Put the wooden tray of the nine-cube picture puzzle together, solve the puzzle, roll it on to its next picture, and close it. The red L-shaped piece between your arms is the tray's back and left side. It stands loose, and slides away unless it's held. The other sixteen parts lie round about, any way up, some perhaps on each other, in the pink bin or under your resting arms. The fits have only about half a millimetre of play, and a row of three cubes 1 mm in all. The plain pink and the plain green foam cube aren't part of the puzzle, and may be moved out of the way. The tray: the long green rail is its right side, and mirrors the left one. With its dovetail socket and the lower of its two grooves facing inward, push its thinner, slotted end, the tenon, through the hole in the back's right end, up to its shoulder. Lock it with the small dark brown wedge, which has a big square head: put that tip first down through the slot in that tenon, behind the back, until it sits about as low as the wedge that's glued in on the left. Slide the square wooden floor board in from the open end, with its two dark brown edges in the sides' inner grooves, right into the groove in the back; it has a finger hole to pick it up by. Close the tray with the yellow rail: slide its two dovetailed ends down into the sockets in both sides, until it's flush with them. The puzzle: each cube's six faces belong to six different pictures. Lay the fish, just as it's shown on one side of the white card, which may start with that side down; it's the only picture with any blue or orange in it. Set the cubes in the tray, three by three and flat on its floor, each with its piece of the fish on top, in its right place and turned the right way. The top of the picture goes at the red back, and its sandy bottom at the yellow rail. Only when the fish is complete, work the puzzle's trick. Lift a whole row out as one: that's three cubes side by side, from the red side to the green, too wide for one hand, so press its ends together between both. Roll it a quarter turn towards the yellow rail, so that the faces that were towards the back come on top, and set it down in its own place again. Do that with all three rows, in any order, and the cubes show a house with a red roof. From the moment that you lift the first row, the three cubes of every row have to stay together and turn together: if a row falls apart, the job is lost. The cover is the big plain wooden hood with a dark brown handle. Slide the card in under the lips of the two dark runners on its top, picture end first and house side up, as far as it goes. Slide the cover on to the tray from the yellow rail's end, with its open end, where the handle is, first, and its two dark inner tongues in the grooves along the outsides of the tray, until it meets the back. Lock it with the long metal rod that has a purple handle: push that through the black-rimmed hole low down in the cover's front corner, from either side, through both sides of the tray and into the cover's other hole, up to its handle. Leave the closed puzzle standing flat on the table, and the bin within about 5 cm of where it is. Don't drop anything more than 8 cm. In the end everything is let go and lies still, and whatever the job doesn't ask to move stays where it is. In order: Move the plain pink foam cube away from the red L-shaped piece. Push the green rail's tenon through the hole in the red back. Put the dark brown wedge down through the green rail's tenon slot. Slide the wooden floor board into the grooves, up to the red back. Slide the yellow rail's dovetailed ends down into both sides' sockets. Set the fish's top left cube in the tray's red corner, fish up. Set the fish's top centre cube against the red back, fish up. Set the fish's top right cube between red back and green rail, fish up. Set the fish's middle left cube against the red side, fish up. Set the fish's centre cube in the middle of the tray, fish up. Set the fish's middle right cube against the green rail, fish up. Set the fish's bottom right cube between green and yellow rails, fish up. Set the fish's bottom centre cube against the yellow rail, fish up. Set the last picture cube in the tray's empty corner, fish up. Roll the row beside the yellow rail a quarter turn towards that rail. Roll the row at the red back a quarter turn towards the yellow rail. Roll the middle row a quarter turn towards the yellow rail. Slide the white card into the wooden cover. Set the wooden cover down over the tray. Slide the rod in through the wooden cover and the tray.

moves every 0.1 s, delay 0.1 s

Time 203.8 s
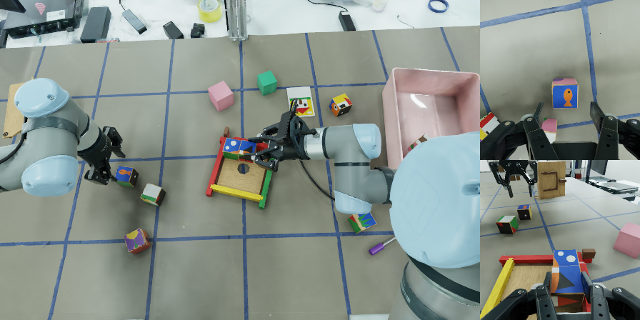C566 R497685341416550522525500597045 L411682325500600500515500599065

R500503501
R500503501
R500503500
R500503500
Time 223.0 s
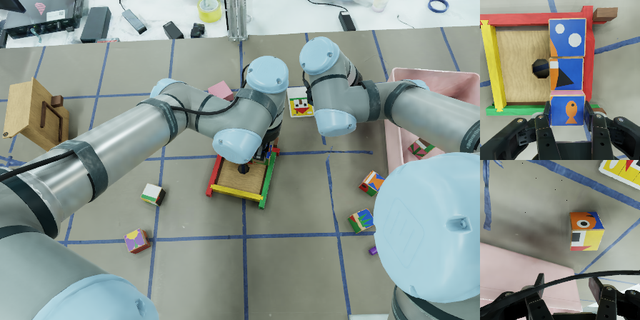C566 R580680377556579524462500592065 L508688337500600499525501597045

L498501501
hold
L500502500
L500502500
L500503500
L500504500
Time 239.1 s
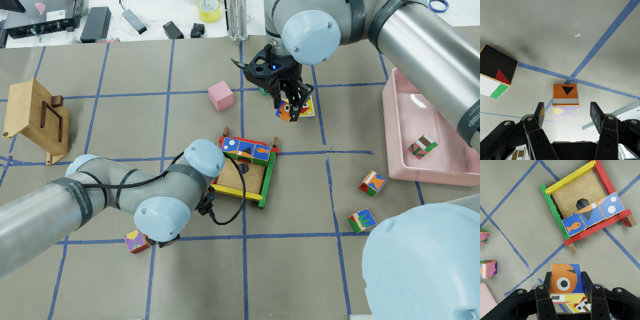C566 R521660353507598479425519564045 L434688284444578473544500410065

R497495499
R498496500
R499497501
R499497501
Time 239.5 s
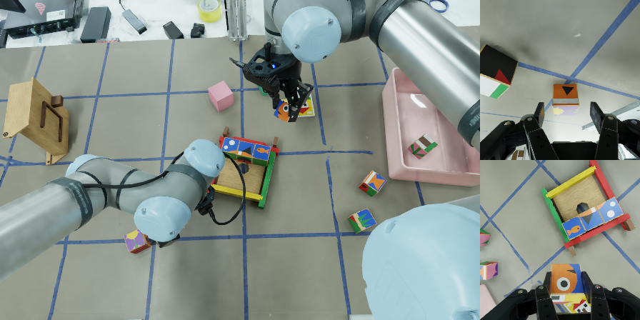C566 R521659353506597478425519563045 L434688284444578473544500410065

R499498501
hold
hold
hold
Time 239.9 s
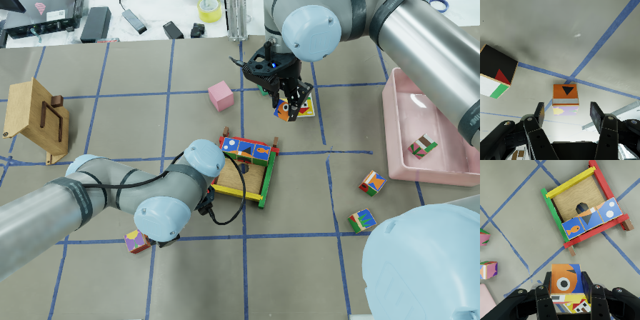C566 R521659353506597479425518563045 L434688284444578473544500410065

hold
R494503497498498502490
R480513489490493506490
R460525477480486513490
R438537463469479521490
R421543452460475528490
R411542445456475534490
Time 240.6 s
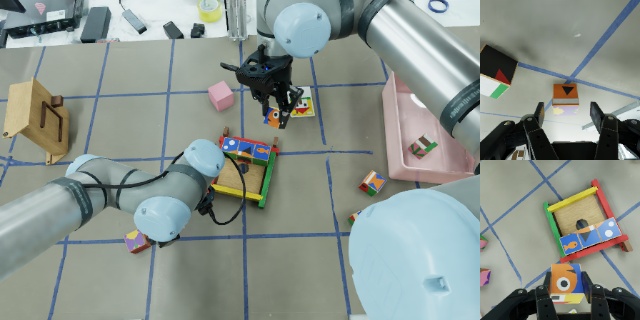C566 R510665347498592462415519549045 L434688284444578473544500410065

R410536445456479536490
R419528451461484534490
R436520462470490527490
R458513475480494518490
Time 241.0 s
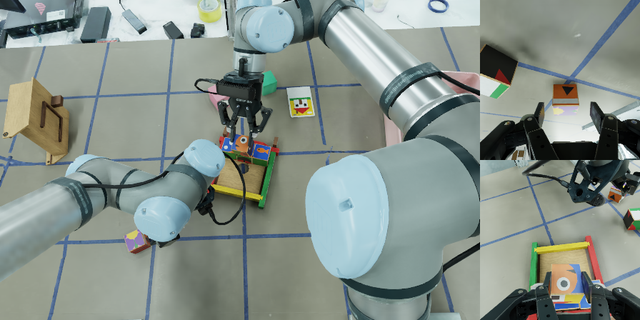C566 R488673334483568429404504528045 L434688284444578473544500410065

R475508485488497510490
R487505492494499505490
R494503496497499502490
R498503498
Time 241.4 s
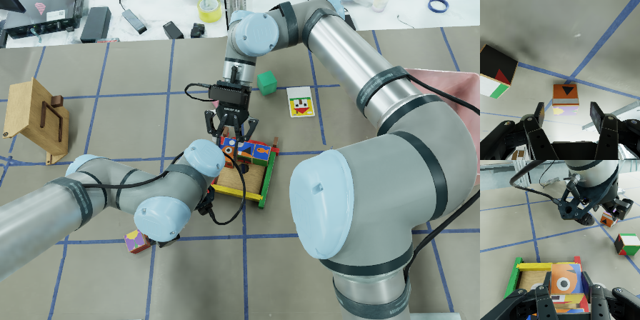C566 R483674331480562424403500526045 L434688284444578473544500410065

R499502499
R500502500
R500502500
R500502500
R500502500
R500502499
R500502499
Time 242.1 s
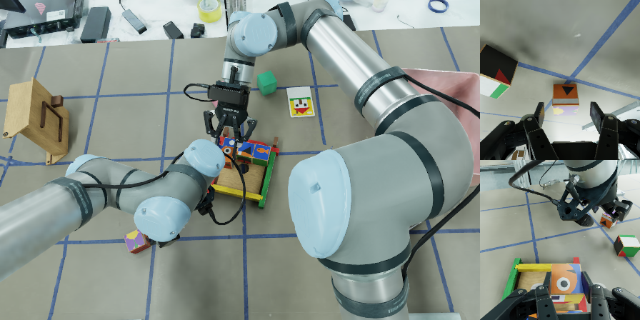C566 R483674331480562424403500525045 L434688284444578473544500410065

R500502499
R501502500
R501502500
R501502500
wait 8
R499509500
R499528501
R499537502
R499533501
R499523501
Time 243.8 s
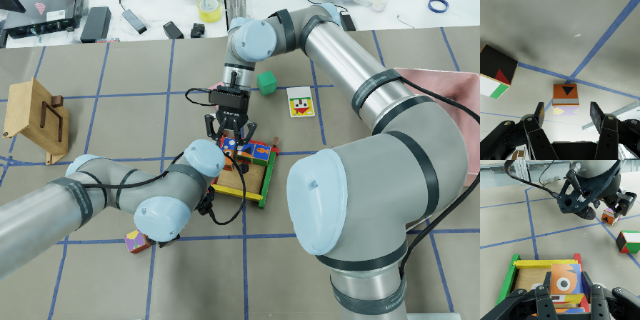C566 R483681331480562424403500525045 L434688284444578473544500410065

R499513500
R499506500
R499503500
hold
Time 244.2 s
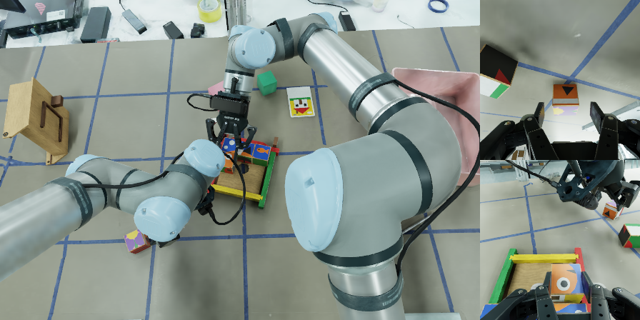C566 R483684331480562424403500525045 L434688284444578473544500410065

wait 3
R500501501
R500502502
R500502502
R500502502
R500502502
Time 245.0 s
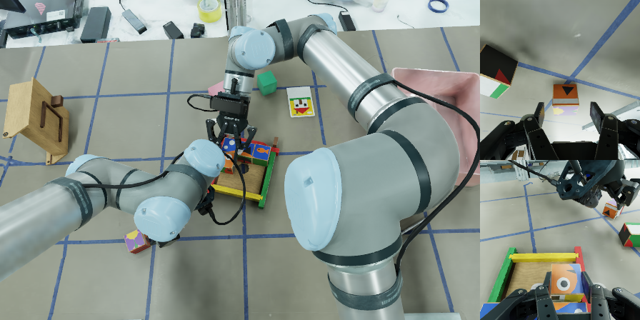C566 R483685331480562424403500525045 L434688284444578473544500410065

R501502501
R501502501
R501502501
R501503501
R501504500
R501504500
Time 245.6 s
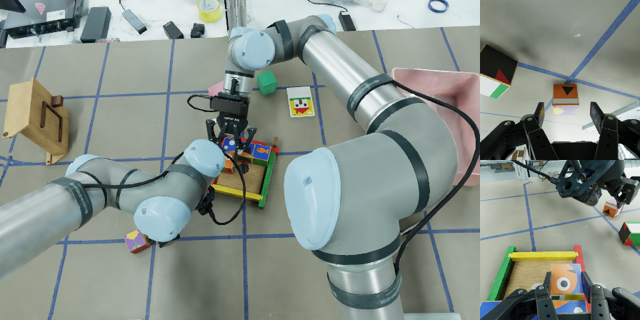C566 R483685332480562424403500525045 L434688284444578473544500410065

R501503500
R501503500
R501503500
R501504501
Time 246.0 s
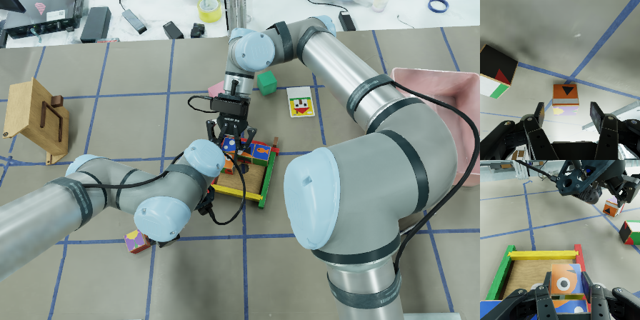C566 R483686332480562424403500525045 L434688284444578473544500410065

R501504501
R501504501
R500504500
R500503500
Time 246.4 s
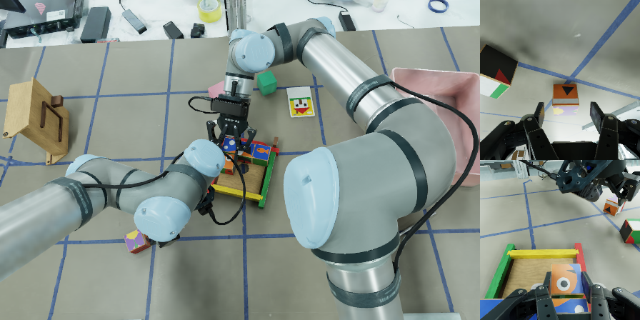C566 R483687332480562424403500525045 L434688284444578473544500410065

R500504500
R500500500
hold
R500499500
R500498500
R501497500
R501496500
R501496500
R501496500
R501497500
R501497501
R500497501
R500497501
R500497501
R500495501
R500493500
R500491500
R500490500
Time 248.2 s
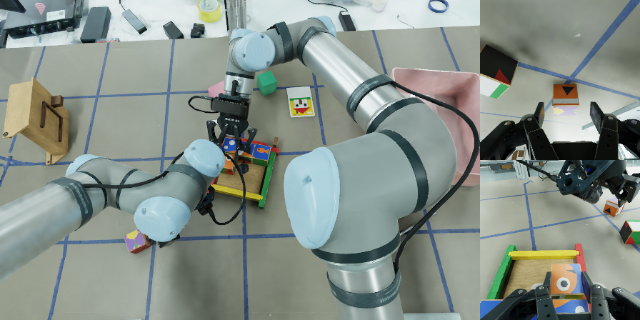C566 R483686332480561424403500525045 L434688284444578473544500410065

R500492500
R500494501
R500496501
R500497501
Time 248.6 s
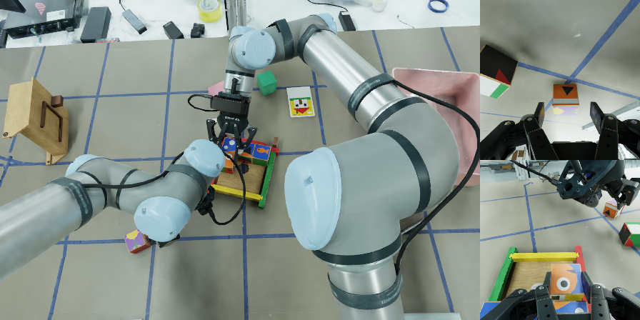C566 R483684332480561424403500525045 L434688284444578473544500410065

R500498501
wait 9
R501501500
R501502500
R500502500
R500503500
R500504500
R500505500
R500505499
R500506499
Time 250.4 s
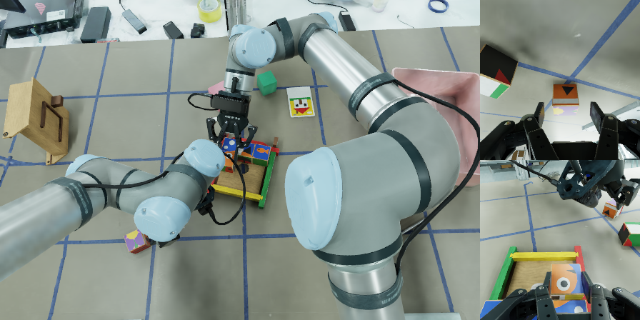C566 R483684332480562424403500525045 L434688284444578473544500410065

R500506499
R500507499
R500507499
R500507499
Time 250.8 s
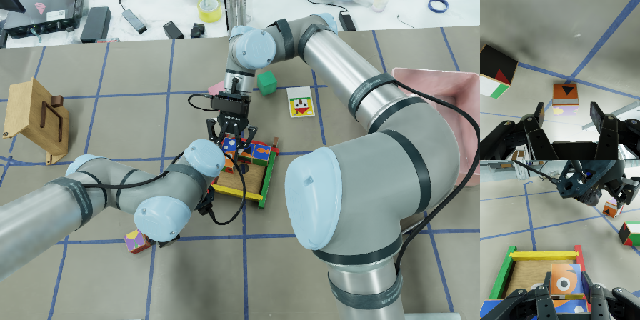C566 R483685332480562424403500525045 L434688284444578473544500410065

R500507499
R500507499
R500507499
R500506500
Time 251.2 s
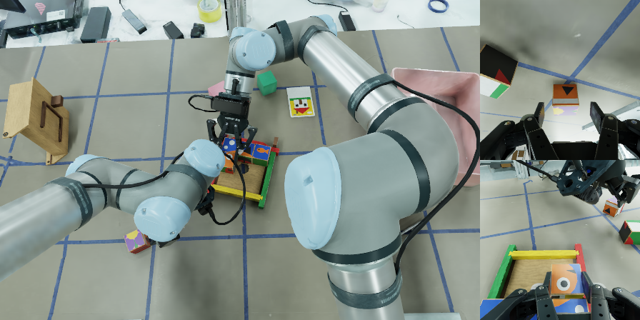C566 R483686332480562424403500525045 L434688284444578473544500410065

R500505500
R500505500
R500504500
R500503500
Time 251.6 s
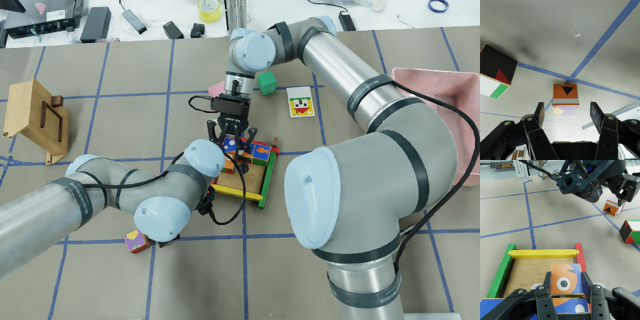C566 R483687332480562424403500525045 L434688284444578473544500410065

R500503500
R500503500
R500502500
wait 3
R500501499500500501514
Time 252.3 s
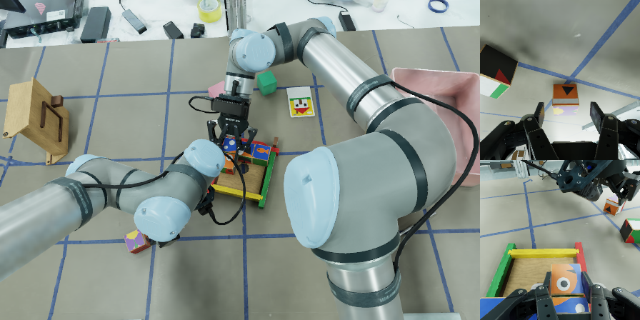C566 R483687332480562424403500525045 L434688284444578473544500410065

R500501499500500501505
R500501499500500501505
R500501499500500500505
hold
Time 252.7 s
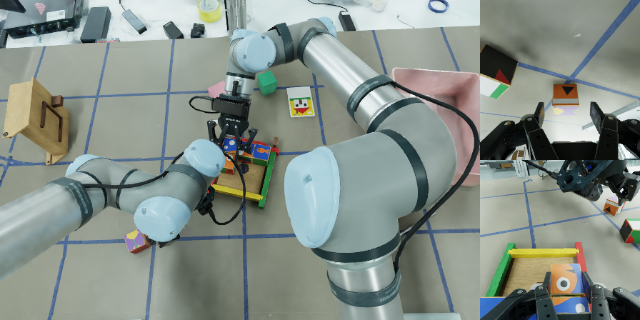C566 R483688332480562424403499525051 L434688284444578473544500410065

hold
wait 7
R500487500
R500474500
R500462501
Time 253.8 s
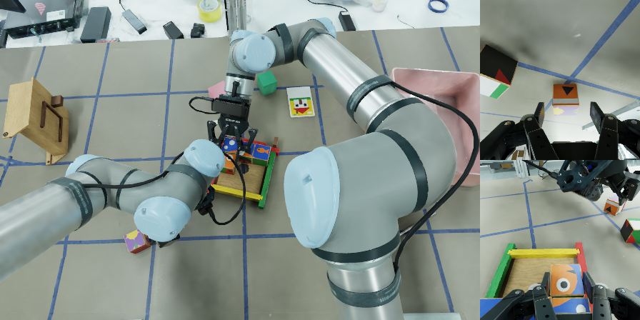C566 R483687332480561423403500525050 L434688284444578473544500410065

R500453502
R500460501500500501515
R500469501500500501515
R500480501500500501515
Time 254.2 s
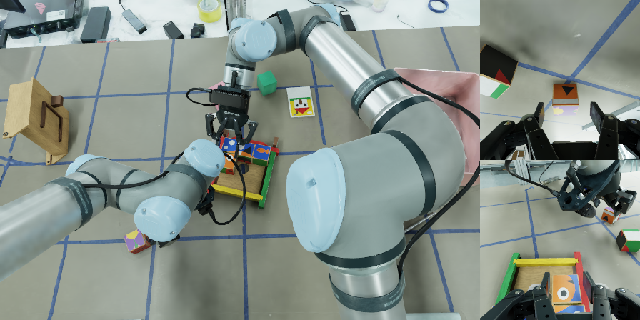C566 R483677332480561423403500525050 L434688284444578473544500410065

R500488501501500500515
R500493501
R500496502
R500497501
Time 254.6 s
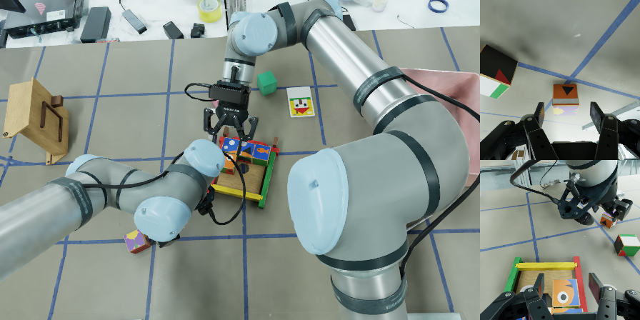C566 R483674332480561424403500525065 L434688284444578473544500410065

R500498501
R500498501
R500498501
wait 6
R503501501500499501500
R512502504503497503500
R526504507507494506500
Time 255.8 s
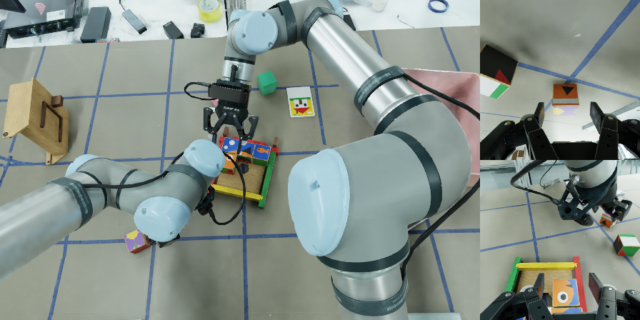C566 R483674332480562424403499525065 L434688284444578473544500410065

R544506510512489509500
R563508512517485512500
R580510513522480513500
R596511511526475514500
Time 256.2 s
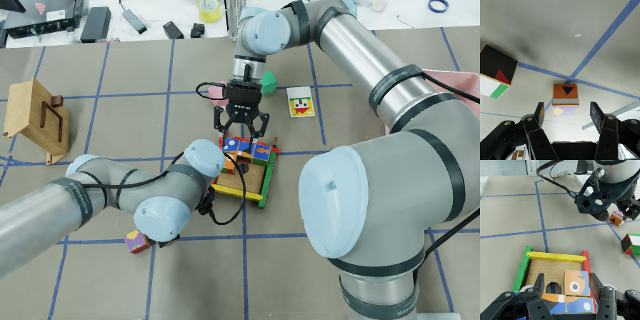C566 R495675335482569429402489515065 L434688284444578473544500410065

R608512508528471513500
R618513502530468512500
R624513495530465509500
R628512487529464506500
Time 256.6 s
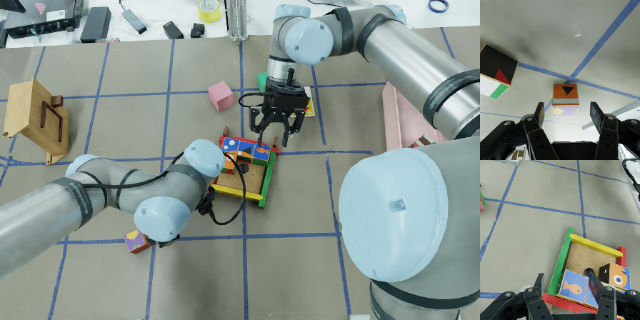C566 R525678336490584447404478482065 L434688284444578473544500410065

R627511479527463503500
R624510471525464499500
R617508465522465496500
R607507460519468494500
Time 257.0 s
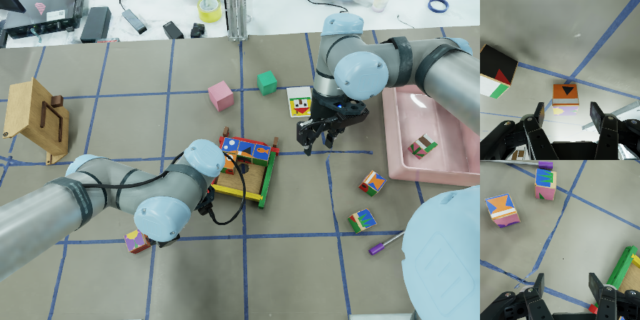C566 R555681331503594466415484450065 L434688284444578473544500410065

R594505459516471492500
R580504460512475492500
R563503464509480492500
R546502472506485494500
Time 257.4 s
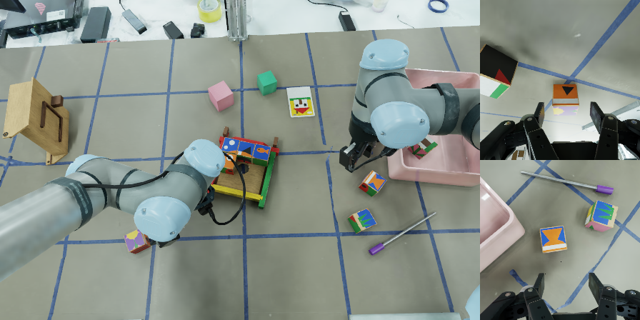C566 R573681323514597478426495433065 L434688284444578473544500410065

R529502481504491496500
R517501488502495498500
R508501493
R504501496
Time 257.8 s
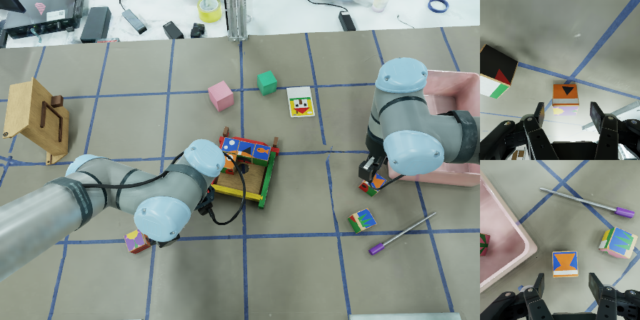C566 R580681318519597483431500427065 L434688284444578473544500410065

R502501498
R501501498
R501501499
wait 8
L493510497
L479529491
L472538487500499500500
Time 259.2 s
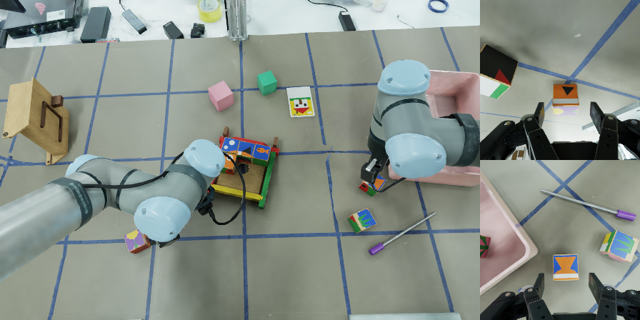C566 R581682318519597483432500427065 L434689284444578473544500410065

L475533488
L482524490
L490513494
L495507496
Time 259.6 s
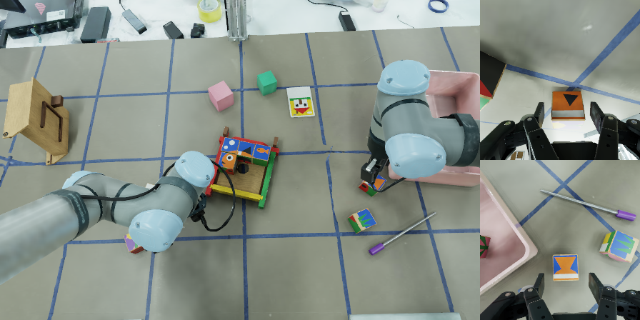C566 R581682318519597483432500427065 L428697281444578472544500410065

L498503498
L499502499
hold
hold
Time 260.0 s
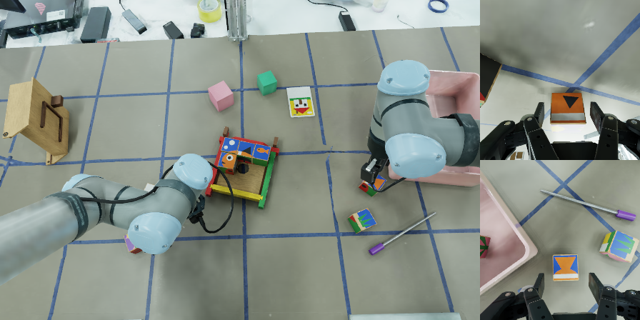C566 R581682318519597483432500427065 L428697281444578472544500410065

L499501499500500500460
L499501499500500500460
L499501499500500500460
hold
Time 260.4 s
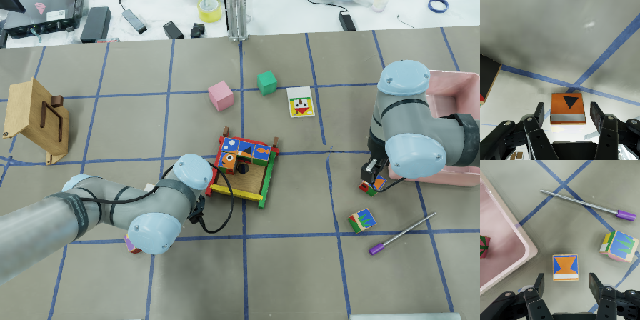C566 R581682318519597483432500427065 L427698281444578472544500410052

L500500500500500500460
L500500500500500500460
L500500500500500500460
L500500500500500500460
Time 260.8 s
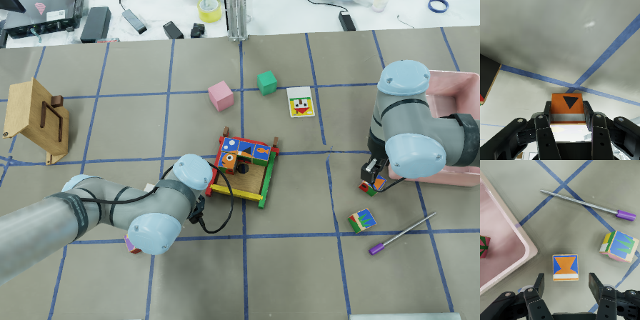C566 R581682318519597483432500427065 L427698281444578472544500410045

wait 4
L500492500
L500483500
L502466501
L504452503
L511441508
